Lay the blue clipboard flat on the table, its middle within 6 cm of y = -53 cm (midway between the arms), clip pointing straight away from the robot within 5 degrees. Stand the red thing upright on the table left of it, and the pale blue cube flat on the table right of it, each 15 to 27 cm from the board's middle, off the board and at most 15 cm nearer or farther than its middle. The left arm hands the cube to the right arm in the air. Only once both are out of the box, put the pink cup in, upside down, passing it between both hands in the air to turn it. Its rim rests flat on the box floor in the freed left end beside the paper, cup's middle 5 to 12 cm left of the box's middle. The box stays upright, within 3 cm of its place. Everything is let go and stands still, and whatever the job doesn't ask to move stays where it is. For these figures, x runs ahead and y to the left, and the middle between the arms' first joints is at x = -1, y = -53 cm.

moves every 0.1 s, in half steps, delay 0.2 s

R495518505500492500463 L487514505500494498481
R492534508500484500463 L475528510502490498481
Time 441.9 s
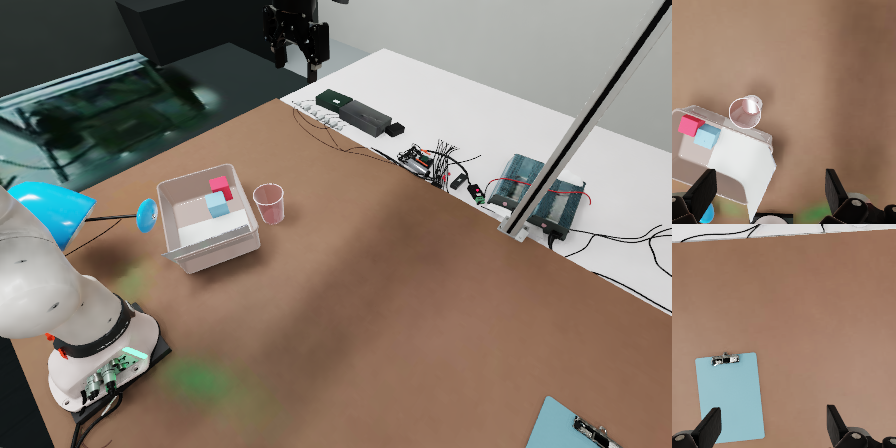C551 R675576237508600504570497429089e589530149 L481581407493600495575502434088e398531333

R485558516498474500464 L459548517501482496481
R478572521498466500481 L443560519503474493500
R472582523500462500500 L432564517502470491500
R470584523500460500500 L428562510502470489500
R468584522500460500500 L428560506501470487500
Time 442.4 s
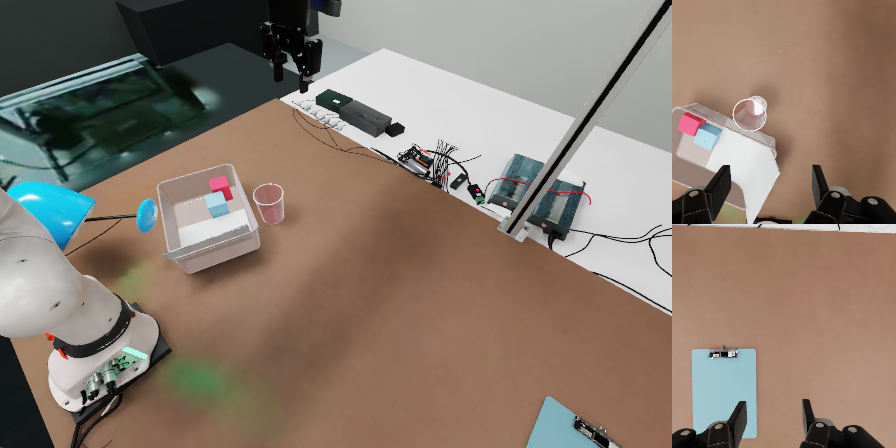C551 R674585238507600503578497438051e589530149 L476588412493600495580502440069e396531332

R466580520500460500500 L431560503501470487500
R466578520502458500500 L433562503501468487500
R466578520502458500500 L433562505502468489500
R467578520502460500500 L436562506502468489500
R467578520500460502500 L436562508504468489500
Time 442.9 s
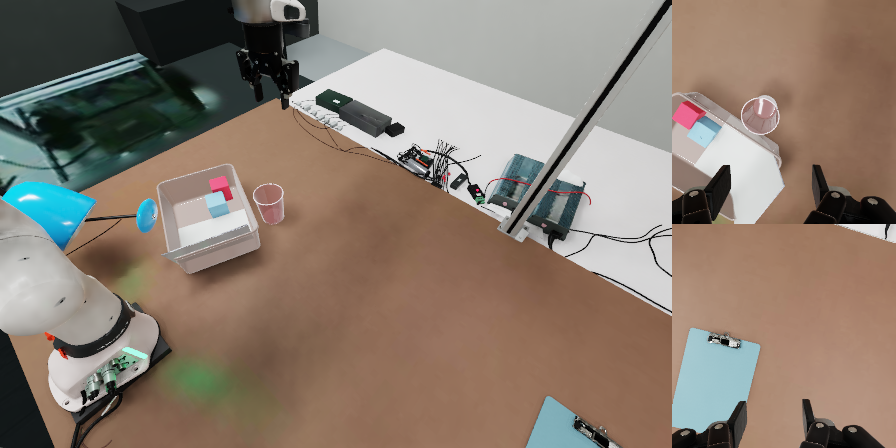C551 R669602243506600503591496459051e588530150 L464602417498600495589499455069e390529328

R468578522500460502500 L438562508503468487500
R469580525500458502500 L438560508503468487500
R472582529502458502500 L438558508504470489500
R472582529502460502500 L438558508504470489500
R474582528500460500500 L439558510502468489500
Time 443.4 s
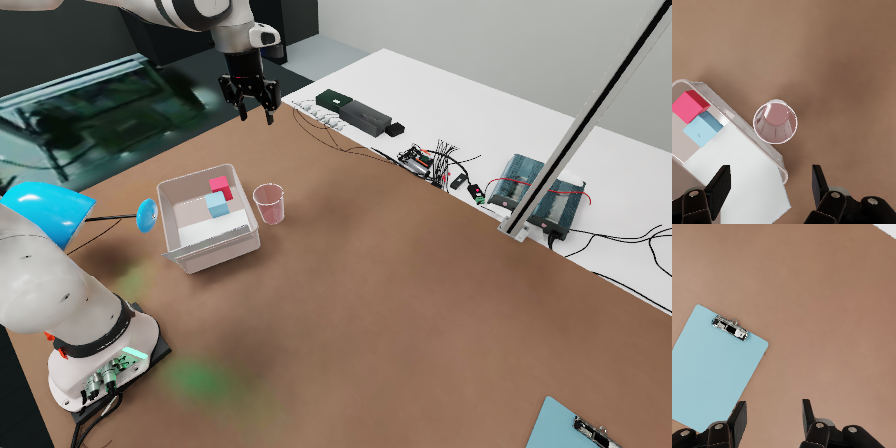C551 R664617246504600503599496484051e588530151 L452616422503600496596496472069e385528325

R473582526500460500500 L441558509501468487500
R473582526500458500500 L439556512504468489500
R475582526500458500500 L439556514504468489500
R477582526500458500500 L441556513504468489500
R479582525500458498500 L443556513504468489500
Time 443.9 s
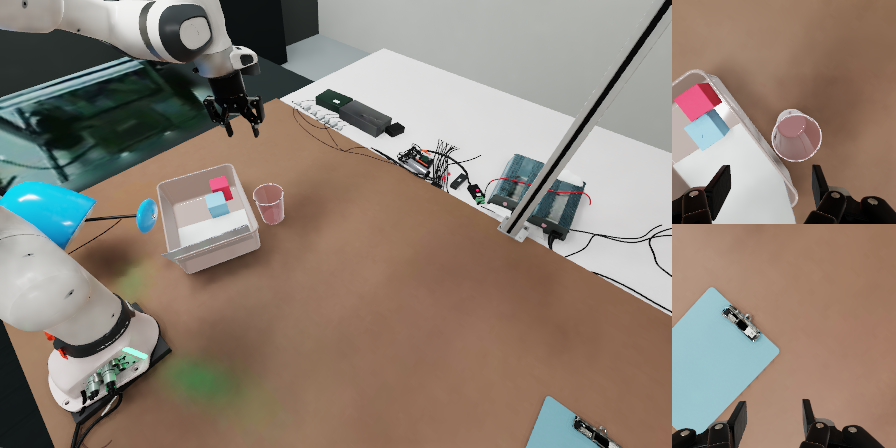C551 R659634250502600503600498509051e591532155 L440629426508600498599492489069e383528325

R479582525498458498500 L444558515504468489500
R479582525498458498500 L443560519502470489500
R479582525498458498500 L443564521502470491500
R481584525500458498500 L444566525502470491500
R481584525500458498500 L444570527502470491500
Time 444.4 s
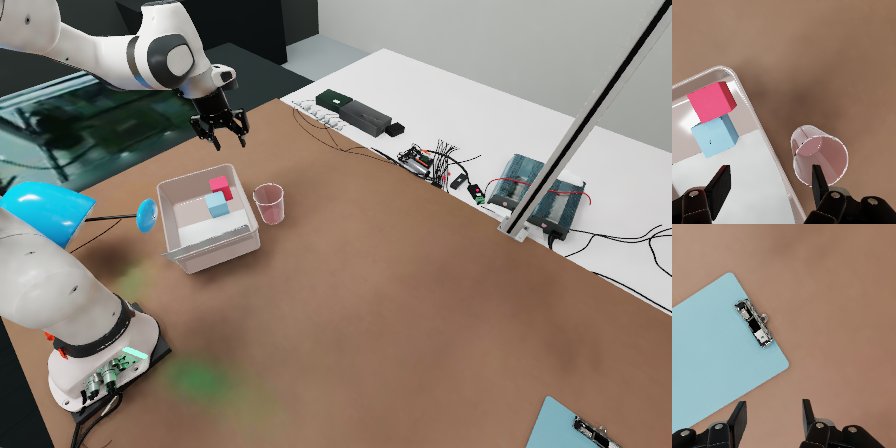C551 R655650254500600502594499534051e595535161 L428641429513599501599487507069e382528327

R479584525500458498500 L445570529502470491500
R479582525500458498500 L443570529502470491500
R477582528500458498500 L441570530502472491500
R479584525498458498500 L443572529502474491500
R483580524498460498500 L447570528503474493500
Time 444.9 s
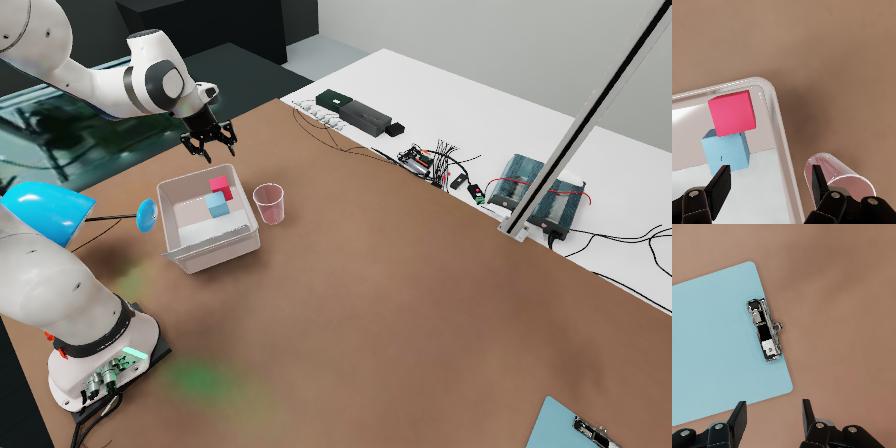C551 R651666257500600501582500557051e600540167 L417654434517598505595482526069e383529332

R488558521500470498500 L460552521503482495500
R494548520502478500500 L471548517503488497500
R498538519502484498500 L479542515503492497500
R500534518502488498500 L482540512503494497500
R500532518502490498500 L482536512
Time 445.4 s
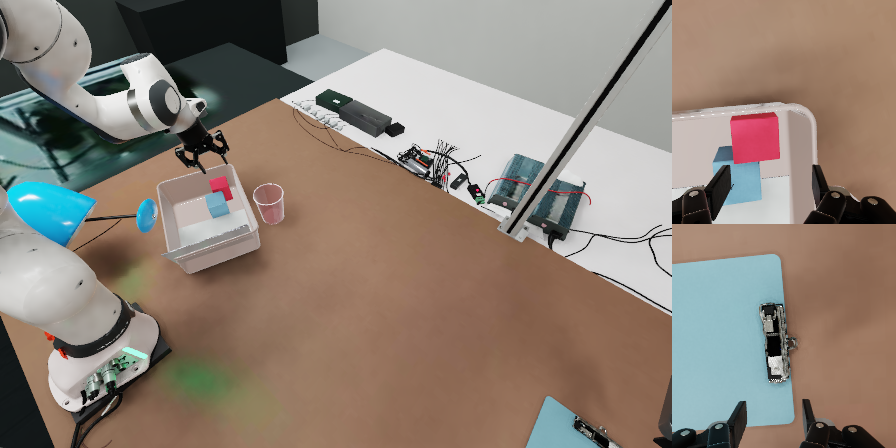C551 R647680259499600499570501571051e605545173 L408666437519598508590480539069e386532340

R500524518502492500500 L486528509
R502520516502494500500 L490522510
R503518516502494498500 L496518509
R505516515 L498516511
R505516513 L498518511
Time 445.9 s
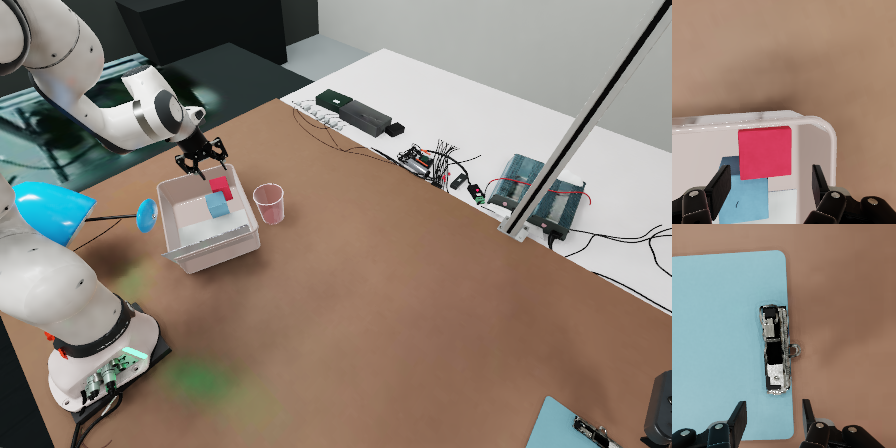C551 R646686260499600499568501574051e607547175 L406672438519598508589479542069e387533345

R505518513 L498520511
R505518513 L499518513
R505512513 L499514513
R507506513 L499506513
R507502513 L501502514
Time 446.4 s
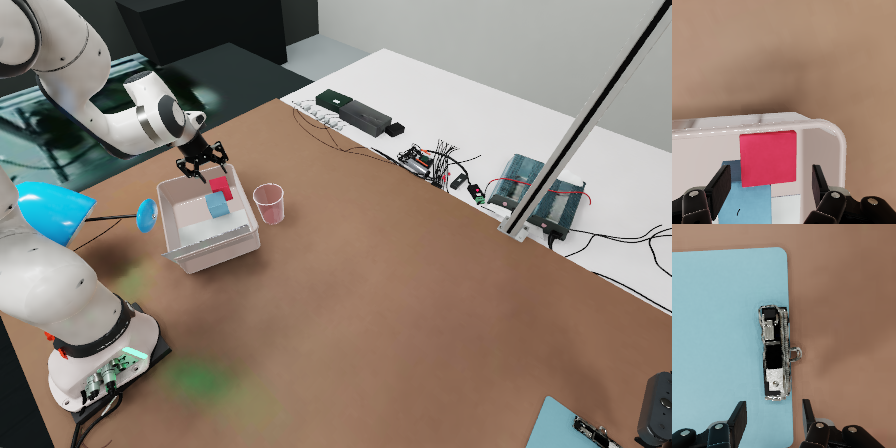C551 R646689260499600499567501575051e608549176 L405675437519598508589479542069e388534347

R507500513 L501498514
R507500513 L501498514
R504500509 L501500512
R503502505 L500502508
R503502503 L501502504
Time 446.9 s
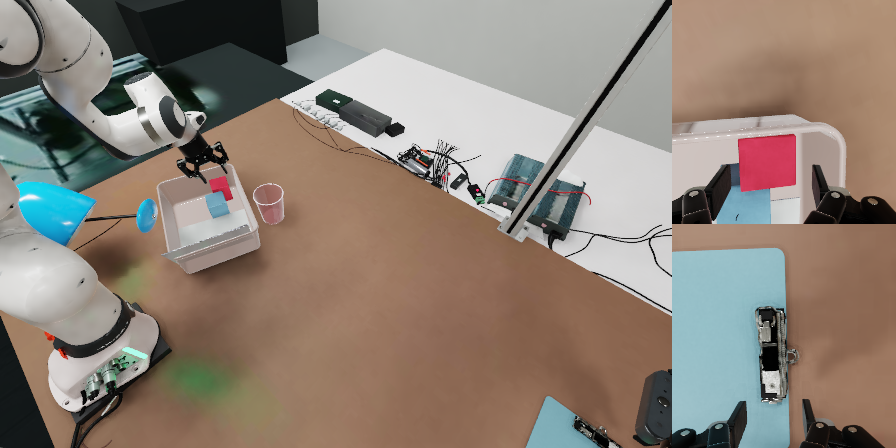C551 R646689261500600500566500575051e608549177 L405676438520598509589478541069e388535348

hold
hold
hold
hold
hold
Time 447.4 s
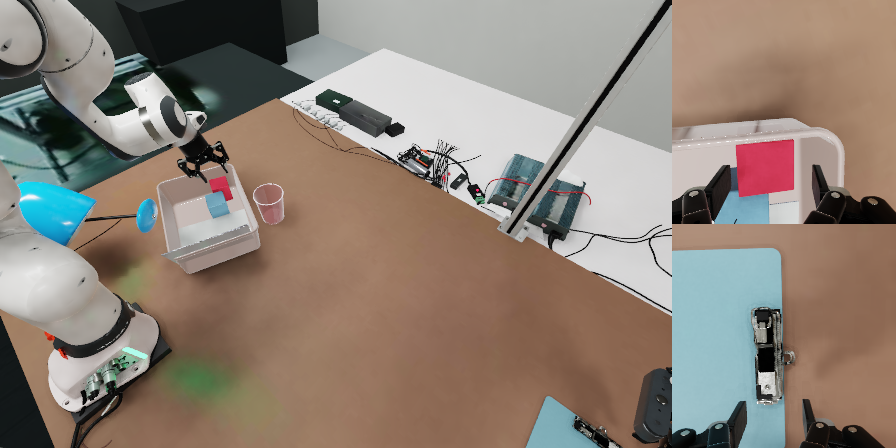C551 R647689262500600500566500576051e608550178 L405676439520598509589478541069e389535349

R488508503 L501512496
R479518507 L502524491500498498500
R479518507 L502524491
R482524504 L498530490
R488526503 L496530493
R494526499 L497530495
R496522499 L497524497
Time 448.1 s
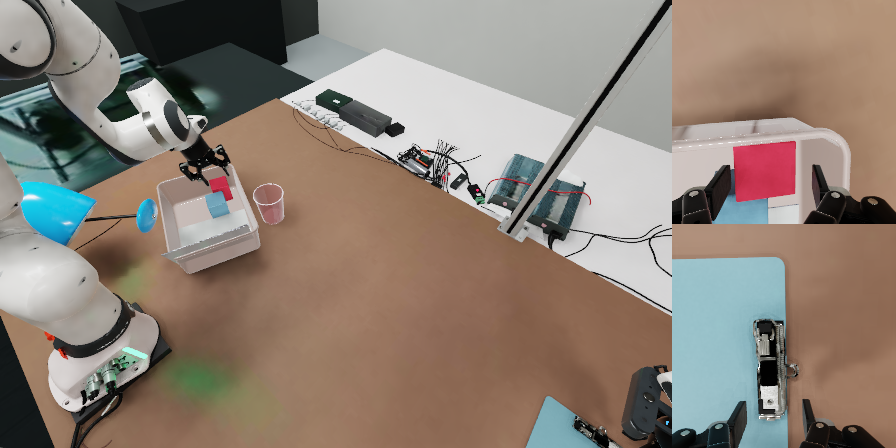C551 R644692263500600500565500576051e608551179 L406679439521597510588477541069e390536351

R498520498 L500522498
R500518500 L500518500
R500518500 L500518500
R500518500 L498520502
R500514502 L498516502
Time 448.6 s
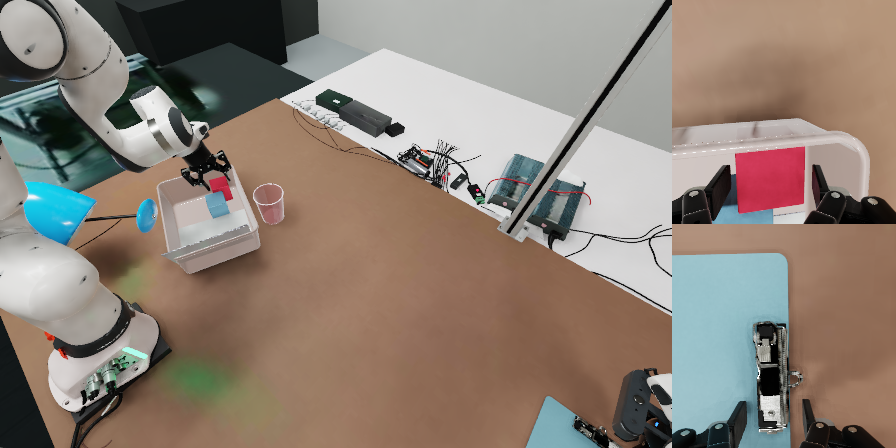C551 R643696263500600500565500576051e609553181 L406684438521597509588477542069e391538353

R500508502 L498510502
R500504502 L498504502
R500504502
R500504502
R500504502
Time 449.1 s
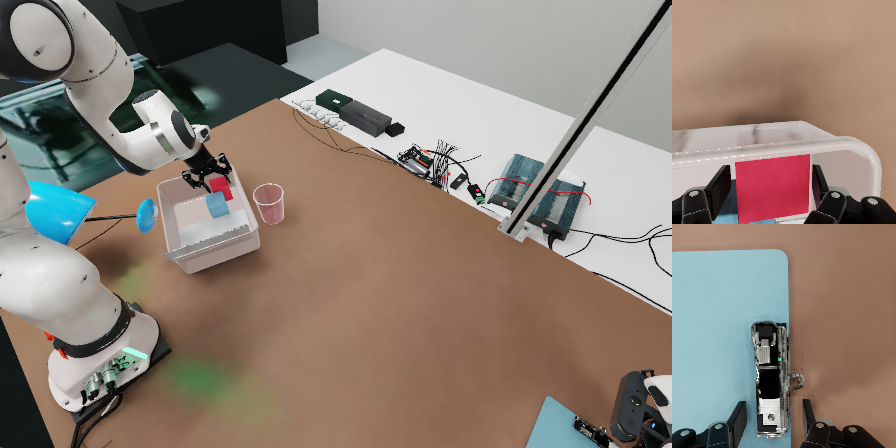C551 R643698263500600500565500576052e609554181 L406686438521597509588478542069e391539355

R500504502
R500504502
R500504502
R500504502
R500504502
R500504502500502500460 L500500500500500500460
R500504502500502500460 L500500500500500500460
R500504502500500500460 L500500500500500500460
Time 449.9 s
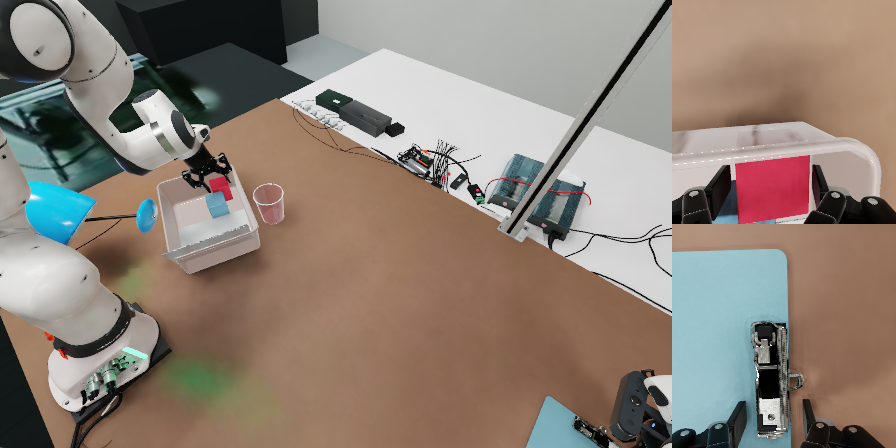C551 R643698263500600500566500575051e609554181 L406686438521597509588477542069e391539355

R503504503502502500466 L500500500500500500460
R502506500502502502472 L500500500500500500460
R502506500502502502472 L500500500500500500460
R502506500502502502472
R502506500
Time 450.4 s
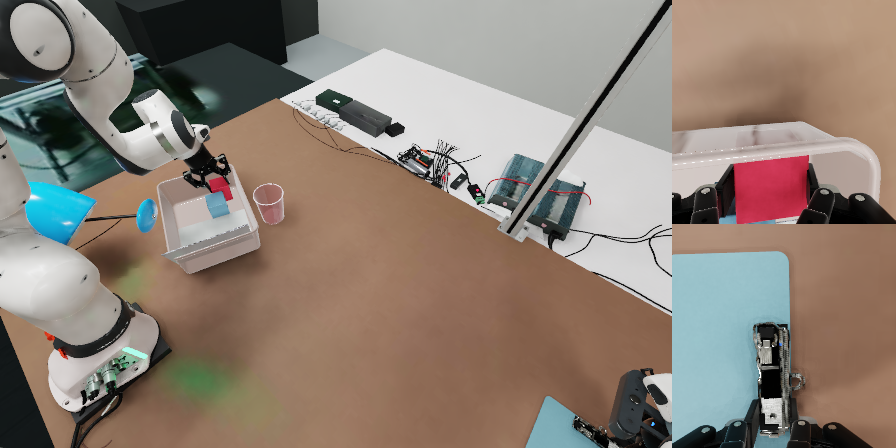C551 R643697263500600499566501575029e609553181 L406686438521597509588477542058e391539355

R502506500
R502506500
R502506500
R502506500
R502506500
R502506500
R502506500
R502506500
R502506500
R502506500
R502506500
R502506500
R502506500
R502506500
R502506500
R502506500
R502496500 L498480498
R502486500 L493462497
R500476502 L490432494
R500466502 L488406490
R492460508 L489384486
R482454512 L491376477
R471450517 L496376472
R461448519 L499382467
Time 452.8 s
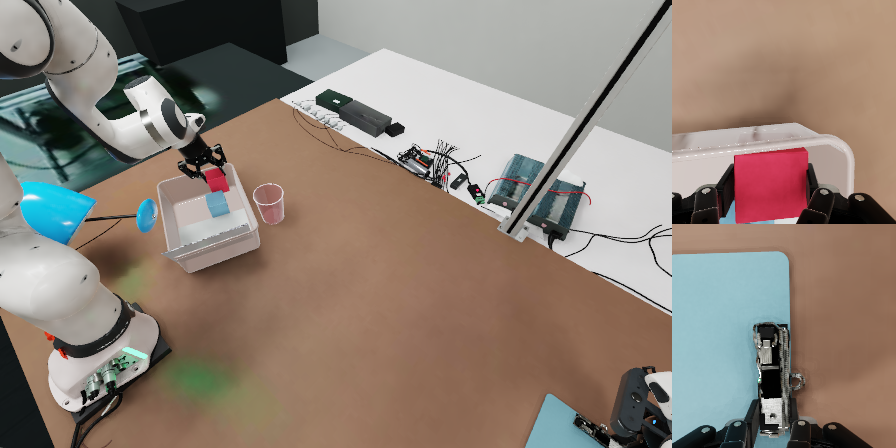C551 R644696264501600500566499575029e609553181 L404676441520597510589477540057e388536349

R453452519 L502388463495496503490
R449458518 L503394460495496503490
R449462518495500503490 L514398454495496503490
R449466518495500503490 L521402448495498503490
R449468520495500503490 L535414435495498503490
